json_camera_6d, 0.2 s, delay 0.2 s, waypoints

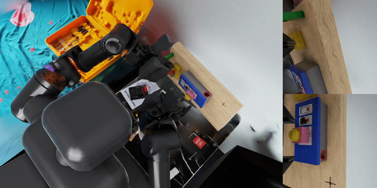R 179 30 997, 72 -30 62, 60 72 -36, 57. L 129 -120 1059, 72 11 69, 28 86 -43, 0. Camera 1086, 0 -45 -89
{"right": {"position": [0.179, 0.030, 0.997], "rotation": [0.341, -0.631, -0.697, 0.599, 0.717, -0.356], "gripper": 0.057}, "left": {"position": [0.129, -0.120, 1.059], "rotation": [0.640, -0.502, -0.582, 0.279, 0.858, -0.432], "gripper": 0.000}}

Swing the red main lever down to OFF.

{"right": {"position": [0.171, 0.024, 1.003], "rotation": [0.332, -0.628, -0.704, 0.592, 0.720, -0.363], "gripper": 0.056}, "left": {"position": [0.119, -0.095, 1.092], "rotation": [0.647, -0.500, -0.575, 0.278, 0.858, -0.433], "gripper": 0.000}}
